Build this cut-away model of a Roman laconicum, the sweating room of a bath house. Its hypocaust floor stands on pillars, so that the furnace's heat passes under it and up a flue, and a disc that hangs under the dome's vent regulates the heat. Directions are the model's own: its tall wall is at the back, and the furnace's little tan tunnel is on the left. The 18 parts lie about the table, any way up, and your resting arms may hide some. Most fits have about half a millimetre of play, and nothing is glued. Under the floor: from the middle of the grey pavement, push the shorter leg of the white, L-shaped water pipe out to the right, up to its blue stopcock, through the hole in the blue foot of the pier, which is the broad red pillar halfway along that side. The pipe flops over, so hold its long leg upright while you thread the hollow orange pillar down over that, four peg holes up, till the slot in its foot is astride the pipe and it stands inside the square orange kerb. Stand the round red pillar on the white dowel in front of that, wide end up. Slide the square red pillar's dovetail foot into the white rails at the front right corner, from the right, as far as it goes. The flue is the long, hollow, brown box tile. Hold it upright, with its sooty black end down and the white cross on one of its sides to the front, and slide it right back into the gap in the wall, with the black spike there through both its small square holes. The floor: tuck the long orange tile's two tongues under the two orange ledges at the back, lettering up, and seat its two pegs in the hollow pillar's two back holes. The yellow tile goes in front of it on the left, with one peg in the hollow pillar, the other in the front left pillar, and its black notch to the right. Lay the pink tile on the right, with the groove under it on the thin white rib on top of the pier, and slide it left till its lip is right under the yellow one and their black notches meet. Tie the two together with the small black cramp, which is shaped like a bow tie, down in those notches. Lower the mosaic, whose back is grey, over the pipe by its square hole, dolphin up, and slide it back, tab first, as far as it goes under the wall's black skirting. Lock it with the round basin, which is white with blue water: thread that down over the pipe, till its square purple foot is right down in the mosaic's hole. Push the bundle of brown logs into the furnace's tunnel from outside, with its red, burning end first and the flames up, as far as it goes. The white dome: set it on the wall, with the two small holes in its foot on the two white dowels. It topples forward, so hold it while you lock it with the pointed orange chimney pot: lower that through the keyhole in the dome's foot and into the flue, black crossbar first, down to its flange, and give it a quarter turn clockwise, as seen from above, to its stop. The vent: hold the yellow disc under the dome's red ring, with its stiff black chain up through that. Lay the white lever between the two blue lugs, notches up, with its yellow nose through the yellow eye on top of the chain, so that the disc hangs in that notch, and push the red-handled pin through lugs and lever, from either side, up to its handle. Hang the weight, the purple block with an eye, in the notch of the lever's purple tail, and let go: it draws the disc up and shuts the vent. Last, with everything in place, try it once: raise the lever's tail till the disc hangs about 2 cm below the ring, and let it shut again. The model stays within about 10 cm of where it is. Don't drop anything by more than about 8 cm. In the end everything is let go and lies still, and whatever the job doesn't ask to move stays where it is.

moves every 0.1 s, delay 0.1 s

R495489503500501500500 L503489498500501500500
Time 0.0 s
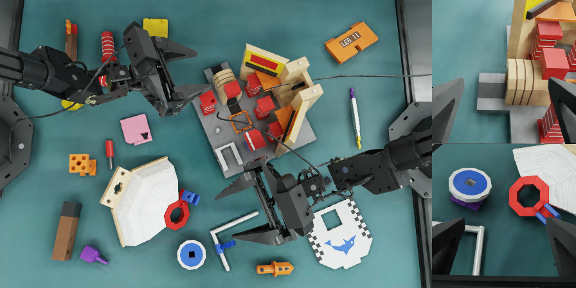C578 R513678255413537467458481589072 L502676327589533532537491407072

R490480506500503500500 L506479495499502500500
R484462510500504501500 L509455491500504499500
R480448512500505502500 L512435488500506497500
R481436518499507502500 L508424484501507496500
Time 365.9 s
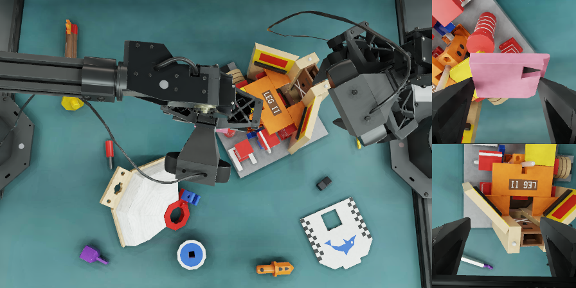C578 R549637297460592502451477584061 L511663299511598515405506530053

R502503500 L532484487510537493490
R502503500 L531487487510536494490
R502503500 L530488486510536494490
R502503500 L528497486510533494490
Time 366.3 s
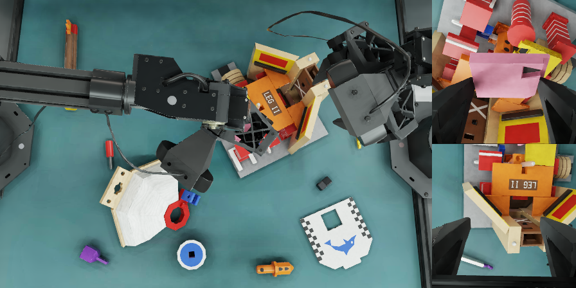C578 R549638297460592502451477584061 L521661295523596518429504571053

R502503499 L526504486509529494490
R501502500 L520510489506520496490
R502503500 L514514492504513497490
R502503499 L508517495502507498490
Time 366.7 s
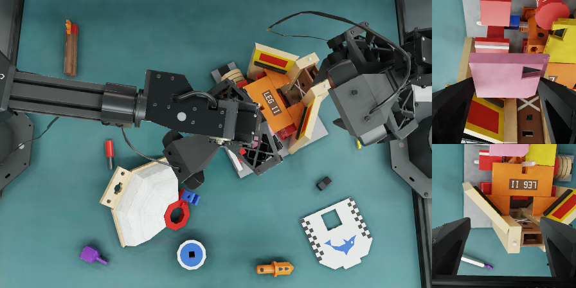C578 R549638297460592502451477584061 L527666293531593518452499588053

R502503500 L505517496501503498490
R501502500 L504509497
R501502500 L503501497
R501503499 L502496497
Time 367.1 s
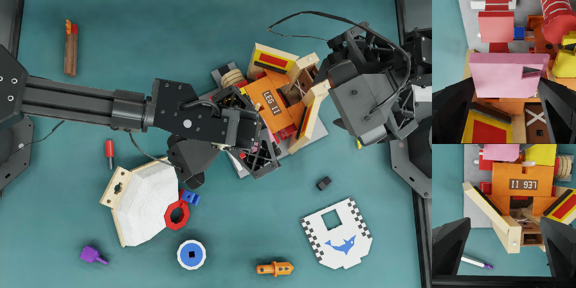C578 R549638297460592502451477584061 L528671293532593518454499589053

R501502500 L502495497
R502503500 L502494497
R501503499 L502494497
R501502500 L502494497
R502502500 L502494497
R502502500 L502495497
R502503500 L502494497
R502503500 L502494497
R501502500 L502494497
R501502500 L502494497
R502503500 L502495498
R502503500 L502494497
R501502500 L503493497
R502503500 L502495497
R502503500 L502495497
R501503499 L502495497
R502503500 L502494497
R502502499 L502495497
R502503500 L502494497
R501502500 L502495498
R501503499 L502495498
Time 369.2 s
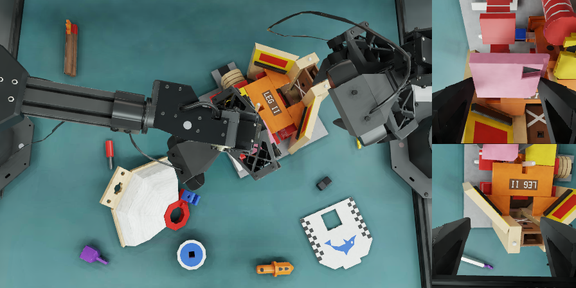C578 R549638297460592502451477584061 L528671292532593518454499589053

R502503500 L502495498
R502503500 L502495496
R502503500 L502495494
R501503499 L502496493
R502502500 L502495496
R502502500 L502494498
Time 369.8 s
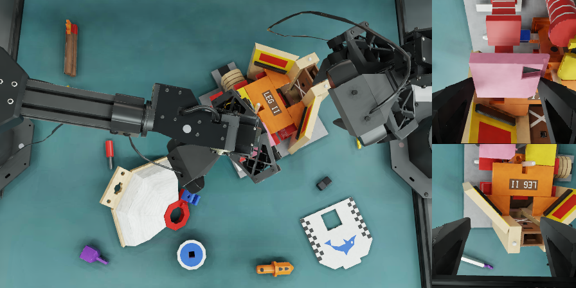C578 R549638297460592502451477584061 L528671291533593518454499589053

R502502500 L501496499
R502502500 L502495499
R501502500 L502495500
R502503500 L501496499
R501502499 L502494500
R501502500 L502495500
R501502500 L502495500
R501502500 L502496499
R502502500 L502495500
R501502500 L502495500
R501502500 L502495499
R501503500 L502495499
R501502500 L502495500
R501502499 L502495500
R501502500 L502496500
R501502500 L502496500
L502495499
R502502500 L502495500
L501496500
R501502500 L502496499
R501503500 L502495500
R501502500 L501496500
R501502500 L502498502499499498490
R501502500 L502499504
R501502500 L500502504
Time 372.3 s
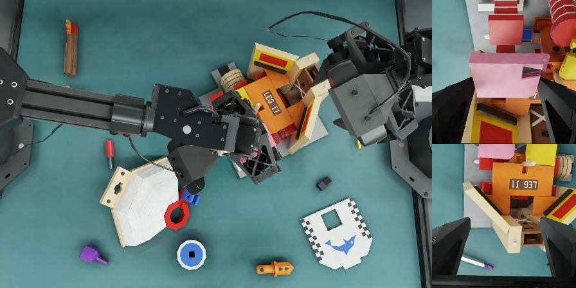C578 R549638297460592501451477584061 L529671290534592518454500589053

R501502500 L498504504500499499490
R501502500 L498506505
R501502500 L499503505
R501503500 L499501504
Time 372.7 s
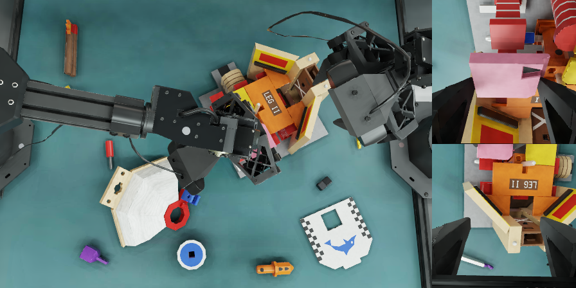C578 R549638297460592501451477584061 L529673290535592517454500589053

R501502500 L499500504
R501502500 L499500504
R501502500 L499500504
R501502500 L499500504
R501502500 L499499504
R501502500 L499499504
R501502500 L499500504
L499500504
R501503500 L499499504
L499500504
L499500504
L499501504
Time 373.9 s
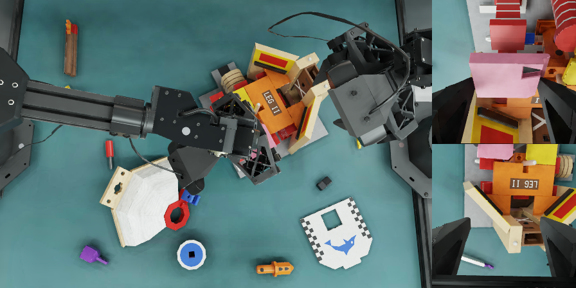C578 R550638297460592501451478584061 L529673290535592518454500589053

L499500504
L499500504
L499500504
L499500504
L499499504
L499499502
hold
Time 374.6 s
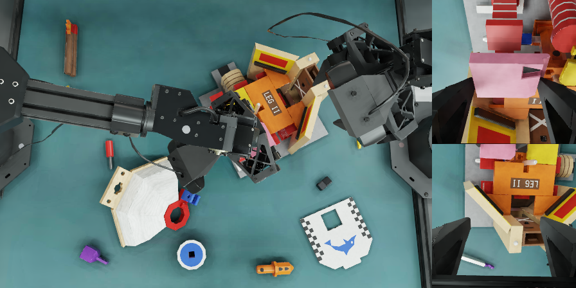C578 R550638297461592501451478584061 L529674291534592518453500588053

hold
L500497501
L500497500
L501497500
L500499497
L499501496
L499500495500501499490
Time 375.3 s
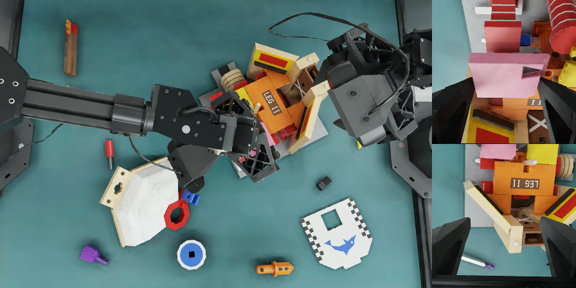C578 R550638297461592501451478584061 L528674291534592518453500588053

L500503496
L500503496
L501502496
L500503496
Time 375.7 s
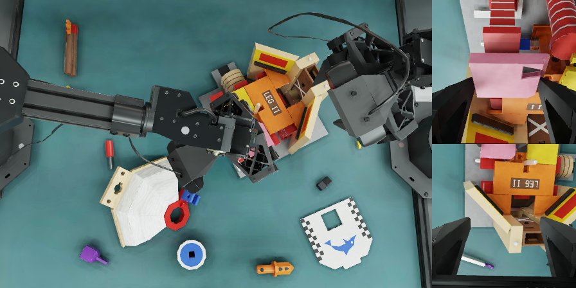C578 R550638297461592501451478584061 L528675291535592518453501588053

L500502496
L500501496
L500501496
L500501496
L500501496
L500501496
L500501496
L500501497
L500501497
L500500496
L500501497
L500501496
L500501496
L500501497
L500501497
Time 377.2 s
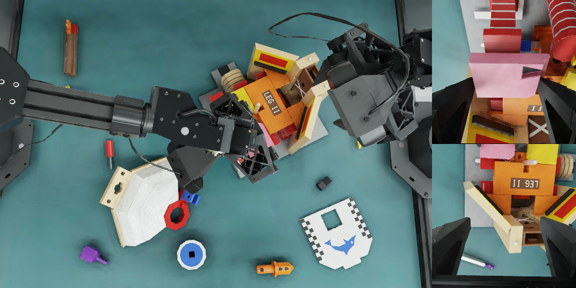C578 R550638297461592501451478584061 L528676291535592518453501588053

hold
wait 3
L501502502
L503503502501500499490
L504503503
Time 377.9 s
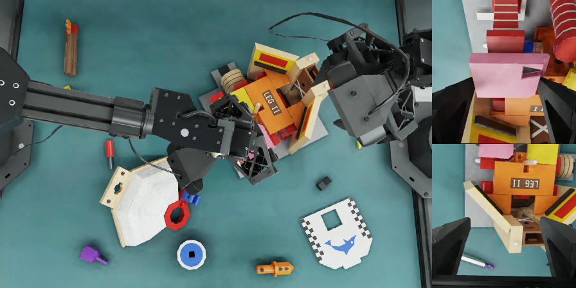C578 R550638297461592501451478584061 L529676291536592518454501589053

L504502504
L503501503
L502500503
L502500503
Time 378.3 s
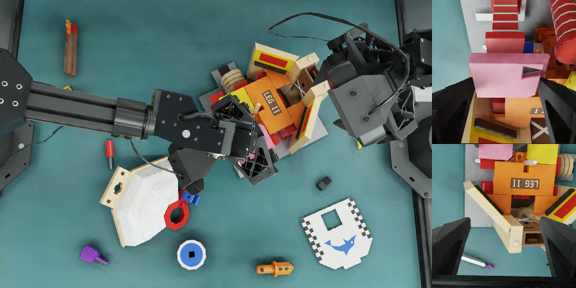C578 R550638297461592501451478584061 L529677291536592518454500589053

L503499504
L503498504
L502499504
L502500504
L502499503
L502499503
L502500503
L502499503
L502500504
L502500504
L502500503
L503499503
L502499504
L502499502
L502499502
L502499503
L502499502
L502499502
L502499502
L502498502
L502499502
L502498502
L503501501
L503503500501499499490
L503504500
L502504501
L502505501
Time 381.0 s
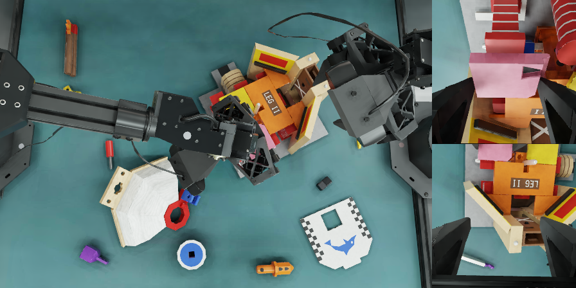C578 R550638297461592501451478584061 L529677291536591519453500589053

L502505500
L500500500
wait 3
L500501500500500500514
L500502500500500500509
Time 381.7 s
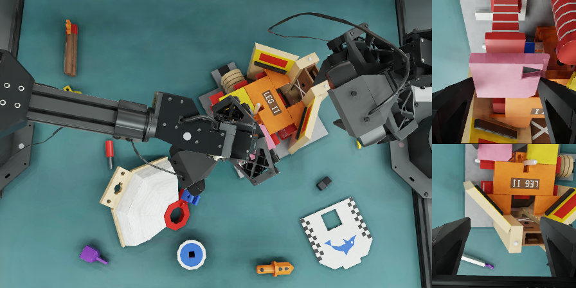C578 R550638297461592501451478584061 L529677291536591520453499589054

L500501500500500500507
hold
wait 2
L496492498
L493483497
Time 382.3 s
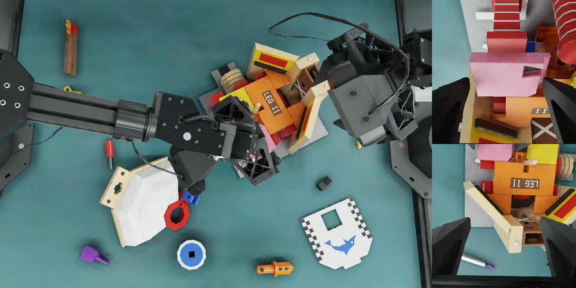C578 R550638297461592501451478584061 L529677291536591520453499589062

L488472497
L484460497500500497500
R494507497500501498460 L474450502500499495500
R489515495500503497460 L466445507499499494500
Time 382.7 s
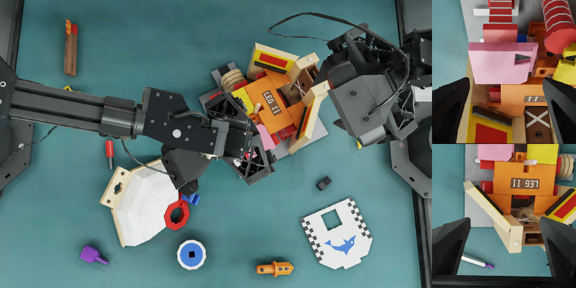C578 R549639297461592502452478585047 L524668291536591520453499588062

R480528488501503494460 L458442510499498493500
R475537484502503493472 L453443514499498493500
R475543480504503492487 L449450515500497493500
R477543479504503493500 L447454517500497493500
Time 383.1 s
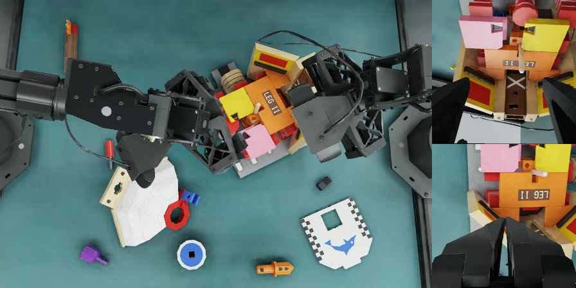C578 R542650292468595505456480587000 L509649293543588520452504587062

R480544477505502493500 L451465515500497494500
R483544477505501494500 L456474514500497496500
R486538479505500496500 L466484510500498497500
R490533482504500497500 L474489509
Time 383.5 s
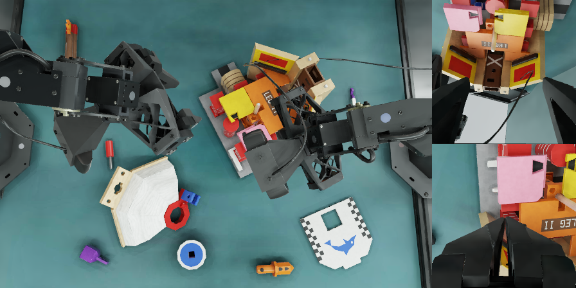C578 R536666285476596511457479588000 L494637297549585521450508586062

R493525489503499498500 L485496506
R495520494 L493500504
R497512499 L498503504
R499505500 L499503504
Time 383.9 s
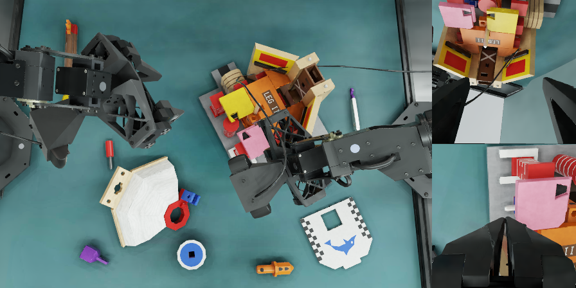C578 R534673282478597513456478587000 L490636298550584521450508586062

L499503503
L499502503
L499502504
L499503503
L500503503
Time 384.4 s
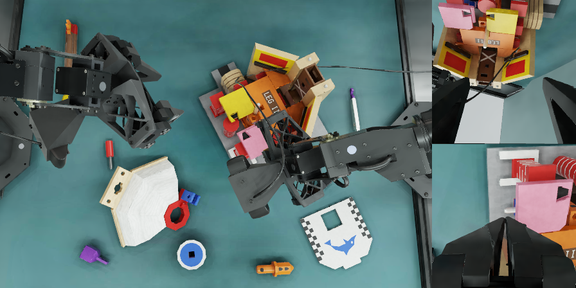C578 R534674282478597513456478587000 L490636298550584521450508586062

L499502503
L500502503
L499503503
L500502503
L500502503
L500502503
L499503503
L500503503
L500503503
L500502503
L499502503
L499502503
L500503503
L500502503
L500502503
L500502503
L500503503
L500502503
R499504501 L500502503
R498507502 L500502503
R498507501 L500503503
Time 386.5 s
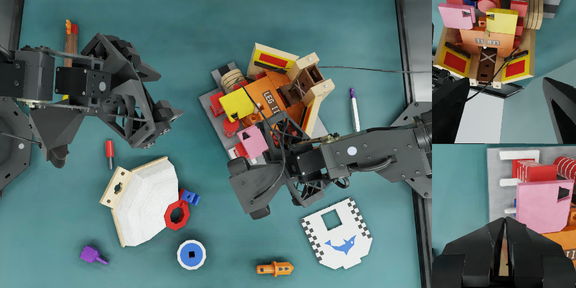C578 R534674282477596513456477587000 L490636298550584521450508586062

R499510502 L500502503
R498511503 L499503503
R498512503501501498500 L500502503
R499509503 L499503503
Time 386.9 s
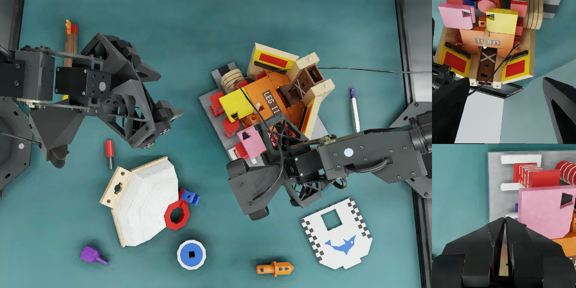C578 R533676281477596513455477586000 L490636298550584521450508586062

R499507503 L500502503
R499506503 L500502503
R499505503 L500502503
R500504503 L500502504
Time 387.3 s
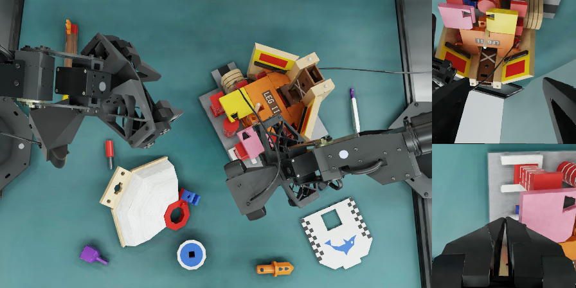C578 R533678282478596514455477586000 L490636298550584521450508586062

R500504503 L499503503
R500505503 L500502503
R500504502 L500502503
R500503503 L500502503
R501503503 L500502503
R501503502 L500502503
R501503503 L500503503
R500504503 L499503503
R500503503 L500502503
R501503502 L500502503
R500503503 L500502503
R501503503 L499503503
R500503503 L500502503
R500503503 L500503503
R500503502 L500503503
R501503503 L500502503
R500503503 L500503503
R500503502 L500502503
R501503503 L500502503
R500503503 L500503503
R501503503 L500502503
R500503503 L500502503
R501503503 L500502503
R498504505 L500502503
R496504507500502499500 L500503503
R494503509 L500502503
R494503507 L500502503
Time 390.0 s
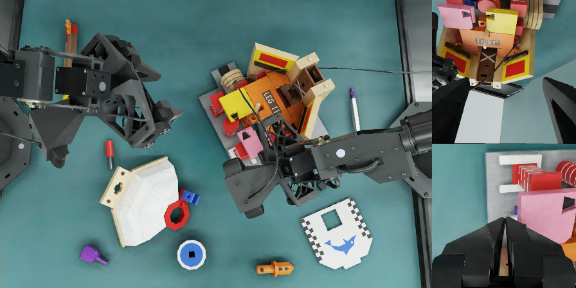C578 R533679283479597514456477587000 L490636298549584521450508586062

R493500507 L500502503
R492499507 L500502503
R492499507 L500503503
R493500508 L500502503
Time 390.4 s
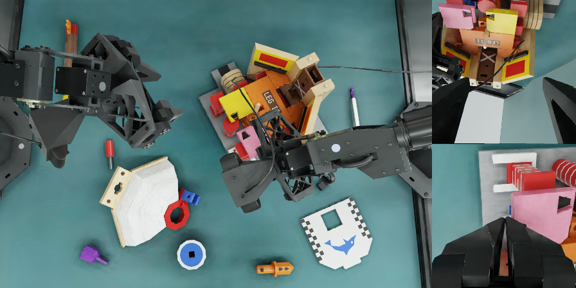C578 R532679285479597514456478587000 L490636298549584521450508586062

R492499508 L500502503
R492499508 L500502503
R492498508 L500502503
R492498508 L500502503
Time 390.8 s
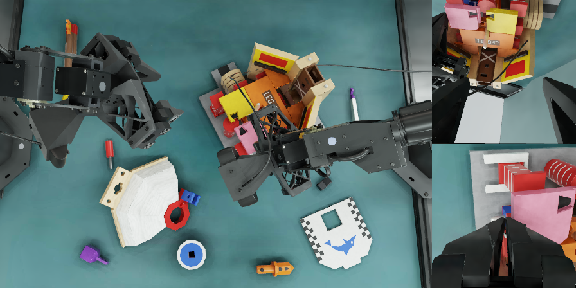C578 R531679287479597514456478587000 L490636298549584521450508586062

R492498508 L500502503
R492499509 L500502503
R492498509 L500502503
R492499508 L500502503
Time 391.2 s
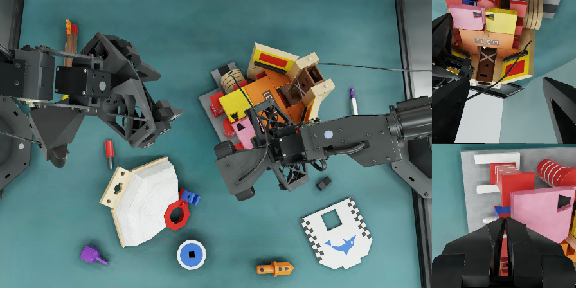C578 R530679289479597514456478587000 L490636298549584521449508586062

R492498508 L500502502
R493499509 L500502502
R493499507 L500502502
R493498507 L500502502
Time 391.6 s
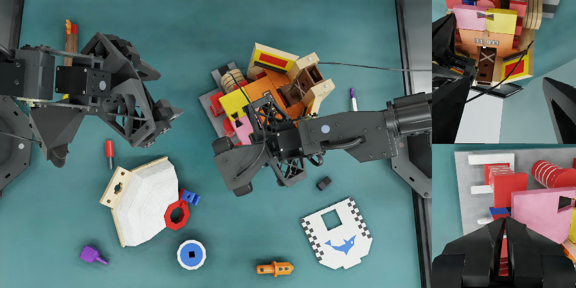C578 R529679290479597514456478587000 L490636298549584521449508586062

R493497508 L500502502
R494497507 L500502502
R494498507 L500502502
R494498508 L500502502
R494498508 L500502502
R494498507 L499503502
R494498508 L500501502
R494498507 L500502502
R495498508 L500502502
R495498508 L500502502
R494498508 L500502502
R494498508 L500502502
R494498508 L500502502
R494498507
R494498508
R494498508
R494497508
R494497508
R494497508
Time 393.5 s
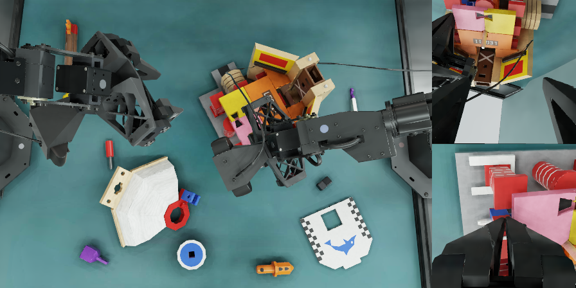C578 R529679290480597513456479587000 L490636299549584521449508586062

R494497507
R494498508
R495498508
R494497508
R494498508
R494497507
R498491502
R502483497
R506472493501503501539
R507463488501505501539
R517472474502515501528
